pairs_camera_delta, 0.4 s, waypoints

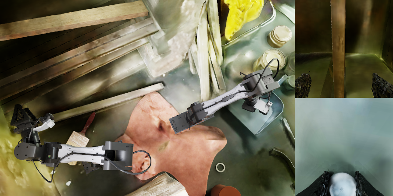R 590 57 1524, 37 43 83, -52 83 -20, 31. L -468 42 1011, -36 -91 21, -1 23 97, 69. Camera 1513, 0 -23 -97

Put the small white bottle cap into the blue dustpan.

R: position x=+5 y=+0 z=-5 rotation rx=-0.2 ry=+0.9 rz=+0.7 grip=-6 | L: position x=+0 y=+0 z=+0 grip=+1
